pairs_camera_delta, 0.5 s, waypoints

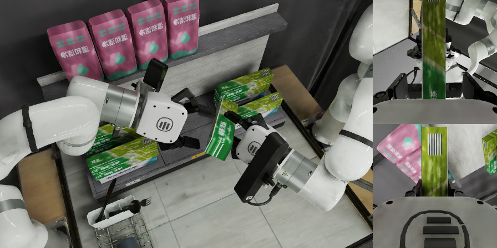R 98 -3 754, -76 -56 33, -36 78 51, 39. L 44 13 688, 93 26 25, 35 -78 -51, 80. Camera 1070, 1 -51 -86

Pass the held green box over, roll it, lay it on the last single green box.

R: position x=+0 y=+0 z=+0 rotation rx=+12.4 ry=+8.9 rz=-5.2 grip=-13 | L: position x=-22 y=-5 z=-4 rotation rx=+2.4 ry=-0.5 rz=+3.8 grip=-8
